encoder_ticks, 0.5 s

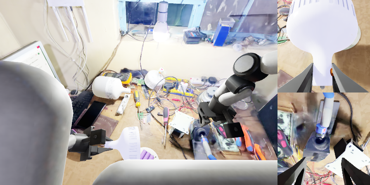R joints -96 47 -115 -96 -45 -42 -26, 349 -206 154, -6 -1 -100, -12 99 0, 54. L joints -35 92 -82 -119 5 -27 -15, 277 172 117, 21 -75 -62, -97 -8 -23, 27. Torso joints 652. Base. Camera 64 61 617, 70 1 -72, 1 -100 0
959,2578,741,952,1540,1571,1752,54,1652,3098,1112,697,2106,1743,1876,27,652,0,0,2048

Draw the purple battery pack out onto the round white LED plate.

992,2654,748,959,1238,1575,1903,54,1613,3084,1126,671,2006,1760,1820,0,652,0,0,2048
